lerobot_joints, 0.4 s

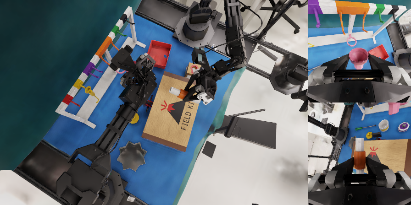R joints 35 5 5 128 -68 -51, -126 -23 261, 44 63 -64, 33 -78 -53, 31. L joints -3 17 -6 38 60 -96, 116 -38 217, 61 -33 -72, -22 -94 26, 56. Camera -118 201 891, 12 -22 -97, -87 -49 0
{"right_j1.pos": 35.4, "right_j2.pos": 5.2, "right_j3.pos": 5.1, "right_j4.pos": 128.0, "right_j5.pos": -67.8, "right_j6.pos": -50.8, "right_grip.pos": 45, "left_j1.pos": -3.0, "left_j2.pos": 16.6, "left_j3.pos": -5.9, "left_j4.pos": 38.3, "left_j5.pos": 60.2, "left_j6.pos": -96.3, "left_grip.pos": 82}

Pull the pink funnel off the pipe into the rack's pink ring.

{"right_j1.pos": 35.4, "right_j2.pos": 5.2, "right_j3.pos": 5.1, "right_j4.pos": 128.0, "right_j5.pos": -67.8, "right_j6.pos": -50.8, "right_grip.pos": 28, "left_j1.pos": -1.9, "left_j2.pos": 28.9, "left_j3.pos": -13.2, "left_j4.pos": 54.2, "left_j5.pos": 71.6, "left_j6.pos": -102.1, "left_grip.pos": 67}
